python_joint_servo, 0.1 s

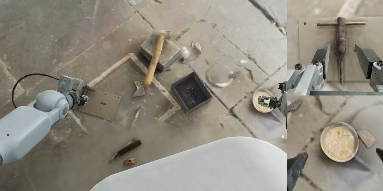R joints -103 50 45 95 63 -36 17, 243 -536 96, 37 -18 -91, -43 -90 0, 101. L joints 14 -55 68 -66 -73 24 -7, 504 147 30, 33 -23 -92, -59 -81 -1, 39. Camera 94 21 1195, 28 -9 -96, -31 -95 0
right.servo_j([-1.803, 0.877, 0.791, 1.667, 1.105, -0.624, 0.299])
right.gripper.move(0.101)
left.servo_j([0.252, -0.964, 1.187, -1.154, -1.274, 0.423, -0.115])
left.gripper.move(0.039)

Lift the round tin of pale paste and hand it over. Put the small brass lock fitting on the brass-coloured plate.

left.servo_j([0.227, -0.901, 1.194, -1.271, -1.252, 0.441, -0.123])
left.gripper.move(0.040)
